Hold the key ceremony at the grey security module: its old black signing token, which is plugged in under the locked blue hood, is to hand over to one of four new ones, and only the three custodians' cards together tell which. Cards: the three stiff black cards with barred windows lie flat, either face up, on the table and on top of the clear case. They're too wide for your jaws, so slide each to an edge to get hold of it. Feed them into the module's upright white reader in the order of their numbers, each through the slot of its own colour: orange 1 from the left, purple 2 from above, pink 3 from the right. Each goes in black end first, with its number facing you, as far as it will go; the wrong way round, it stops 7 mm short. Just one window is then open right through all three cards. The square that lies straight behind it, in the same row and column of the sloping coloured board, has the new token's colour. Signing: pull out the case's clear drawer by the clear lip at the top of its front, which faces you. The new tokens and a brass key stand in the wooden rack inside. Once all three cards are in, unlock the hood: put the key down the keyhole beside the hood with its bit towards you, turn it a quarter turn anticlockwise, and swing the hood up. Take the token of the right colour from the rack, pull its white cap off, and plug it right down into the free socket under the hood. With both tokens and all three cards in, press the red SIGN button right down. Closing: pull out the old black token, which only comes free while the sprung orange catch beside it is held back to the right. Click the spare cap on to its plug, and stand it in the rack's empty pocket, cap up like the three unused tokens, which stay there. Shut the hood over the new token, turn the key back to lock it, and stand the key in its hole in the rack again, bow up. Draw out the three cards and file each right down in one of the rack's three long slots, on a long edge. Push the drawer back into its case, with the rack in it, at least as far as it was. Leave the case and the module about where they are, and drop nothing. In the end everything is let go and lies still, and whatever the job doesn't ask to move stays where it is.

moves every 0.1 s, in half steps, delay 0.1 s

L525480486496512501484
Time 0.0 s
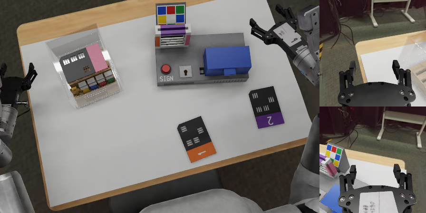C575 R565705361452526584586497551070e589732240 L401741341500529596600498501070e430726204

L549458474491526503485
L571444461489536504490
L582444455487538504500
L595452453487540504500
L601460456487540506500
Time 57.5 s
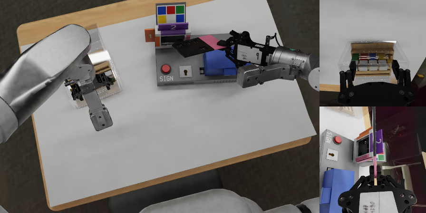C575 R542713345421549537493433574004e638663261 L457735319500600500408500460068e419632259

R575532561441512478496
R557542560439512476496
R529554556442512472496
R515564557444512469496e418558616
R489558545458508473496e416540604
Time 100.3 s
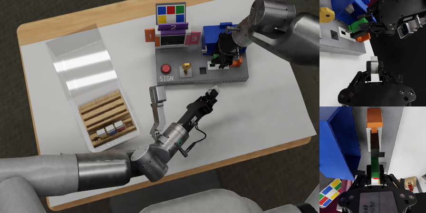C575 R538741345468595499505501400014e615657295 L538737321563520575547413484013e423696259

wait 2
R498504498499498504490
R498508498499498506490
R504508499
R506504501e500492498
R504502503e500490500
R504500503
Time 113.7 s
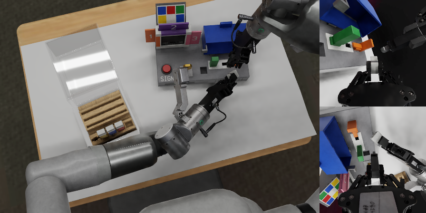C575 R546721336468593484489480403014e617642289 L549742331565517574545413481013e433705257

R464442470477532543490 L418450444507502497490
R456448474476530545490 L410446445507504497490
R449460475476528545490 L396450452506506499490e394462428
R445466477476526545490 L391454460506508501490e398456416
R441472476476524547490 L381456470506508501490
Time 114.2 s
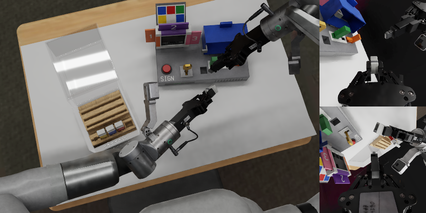C575 R534709329432571479479455413014e625649283 L530729317571511569541413473013e413697244

R437474477476522549490 L380458476508510503490
R435480475474518548490 L376458488507510505490
R434484473472516548490 L373458493507512505490
R434488471470514546490 L374452501510516502490e458438412
R433490467468512545490 L375448506508518499490e470450424
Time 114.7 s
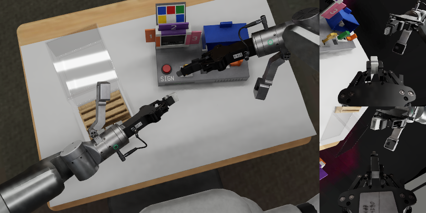C575 R516701324406528482493429430014e628657281 L503716310582507556534415460013e396682226

R441494464467506539490e487538520 L396442513507518493490
R450498459468502531490e485538520 L422434516506520487490
R463496467474502524490 L461440516505516483490
R473498469479500517490 L485450516503512482490
R486500484489500508490 L499476508502506490490
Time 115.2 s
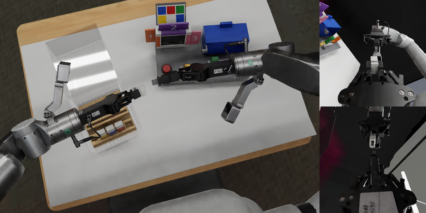C575 R505699315402496483512414451014e626663285 L490700310592492539513413452013e393676219

R495502493 L494494511
L492504509
L493504507
L493504507
L493504507
L493504507
L493504507
L495504505
L497502506
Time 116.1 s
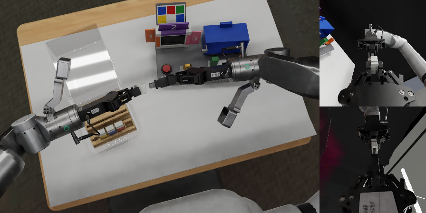C575 R504699315402495483513413452014e625664285 L489700311591492540513414451013e393676221

hold
hold
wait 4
L506500501498500500490
L512500502496502499490
L516498501
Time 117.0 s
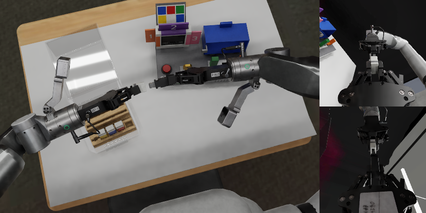C575 R504699315402495483513413452014e625664285 L490700312591492540513413453013e393676221

L516498503
L515498505
L517498505
L520498503
L520498503
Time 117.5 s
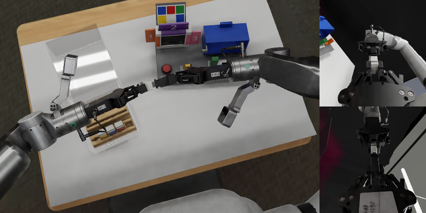C575 R504699315402495483512413452014e625664285 L494700313591492540513413453013e394677224

L512500500
L504500499
L505500497
L505500497
L505500497
L505500497
L505500497
L504500499
L504500499
L505500497
L505500497
L505500497
L505500497
R498500498500500500514 L505500497
R498500498500500500508 L505500497
R498500498500500500506 L505500497
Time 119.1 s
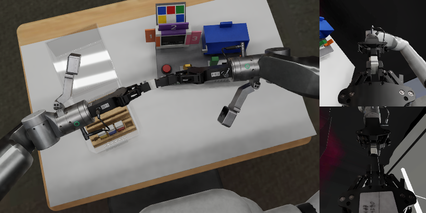C575 R504699314402495483513413452022e625664285 L495700313592492539513413453012e394678225

hold
R502502502
R501502504
R501502504
R501504504
R509504508
R517502509
R534504516 L490500498
R547504520 L484500497
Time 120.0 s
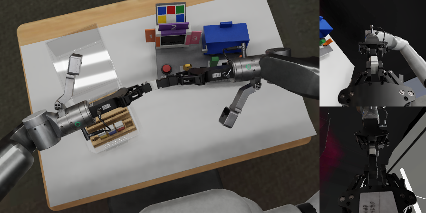C575 R507698315402494482514414452022e626664284 L495700313592492539513413453012e394677224

R556516542508506487500 L475504492502498511490
R557524560514508478500 L467510489504498523490
R562524579519510471500 L472514487511502546490
R565528586524508465500 L482518489514504563490
R566526592527508462500 L486510489517508568490
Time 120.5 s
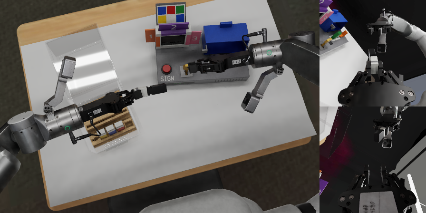C575 R521705328402517486495420441022e629661281 L489706310590519539539423449012e392671220

R564526592527506462500 L486512488517512570490
R562526589529504460500 L486512488517518570490
R560528589529502458500e487494516 L488512488513522569490
R558530589530500456500e482494523 L489512490511526569490e511482559
R556532588530500456500 L492512489509532568490e516478574
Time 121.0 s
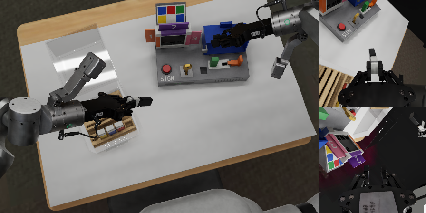C575 R536714349416554496468445423022e626657284 L484714306566569530566466433012e393663225

R557536586530498454500 L494514489503534565490
R557536586528496454500 L491514490500536563490
R557542582524496453500 L489514492496536558490
R556542580524496453500 L491514490493534552490e558380577
R551540573519496457500 L487520494494528546490
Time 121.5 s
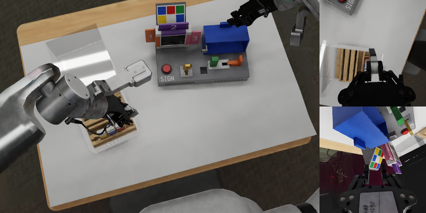C575 R551724369446583510456482412022e617653292 L481719302529595512551496414012e400652244

R546536564516496462500 L482524499495524540490
R537530549511498471500 L492534499495512519490
R528522537508500477500 L498540502499502506490
R517514521504500488500 L498528500e509488506
R509506508 L501510494e510478502
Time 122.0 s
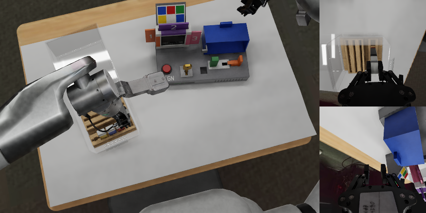C575 R557730380466592517457500410022e610651298 L479727302515599508543501410012e409641253

R510504504 L495496503
R508502503
R508502501
R506502501
R506502503
R508502503
R508502503
R508502501
R506502501
R506502503
R508502503
R508502503
R508502503
R508502503
R508502503 L500518500
R508502501 L500536502502502498490
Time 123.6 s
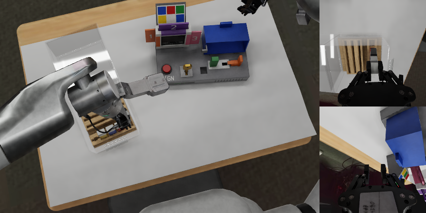C575 R558730380465592517457500410022e609651298 L479727303514599509543502410012e410639253

R508502501 L498552498
R506502503 L499558496e514498514
R504502501 L499554494e520488515
R504502501 L492544499
R504502501 L496532499
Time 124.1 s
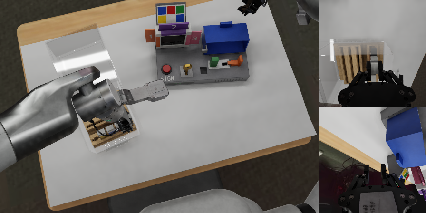C575 R558730380466592517457500410022e609651298 L479739303515598510542503409012e412640256

R506502501 L498526498
R506502501 L500524498e514488511
R504502501 L498526498e518486513
R504502501 L494524499499500504490
R506502501 L496526497
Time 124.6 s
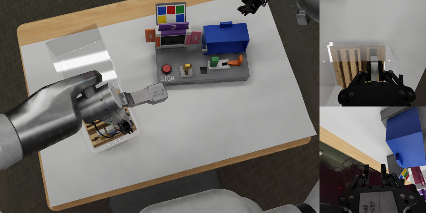C575 R558730380466592517457500410022e609651298 L479746303514599509542503409012e414640258

R504502501 L500518498
R504502501 L498508498
R506502501 L500502500
R506502501
R504502501
R504502501
R506502501
R506502501
R504502501
R504502501
R506502501
R506502501
R504502501
R506528501 L498502500498500500514
R506554499 L498502500498500500510
